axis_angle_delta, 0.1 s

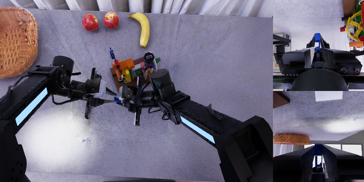R 350 48 115, 11 86 -50, -99 11 -2, 14. L 353 71 151, -7 -87 -48, 99 -11 4, 21. Camera 156 -5 766, 34 -1 -94, -3 -100 0

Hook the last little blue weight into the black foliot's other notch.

right position: 0.0 0.0 0.0; rotation: 0.64 0.39 0.67 0.1; gripper: 0.0
left position: 0.0 0.2 0.0; rotation: 0.92 0.37 0.12 0.5; gripper: 2.7
